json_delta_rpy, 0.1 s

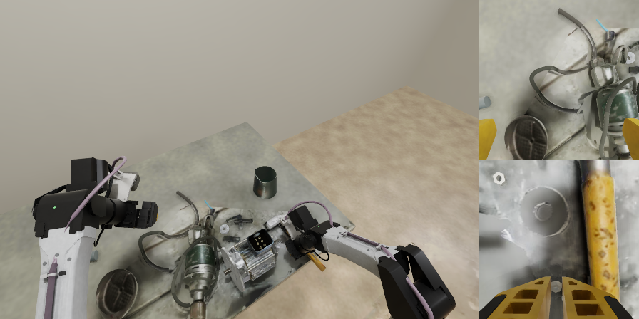R 331 -133 26, 25 12 -96, 50 -86 2, 7. L 279 354 319, 50 -1 -87, -2 -100 0, 94. Camera -42 67 874, 69 1 -72, 4 -100 2

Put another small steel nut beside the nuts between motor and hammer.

{"right": {"position": {"x": 0.7, "y": 0.6, "z": -2.6}, "grip": 0.04}}
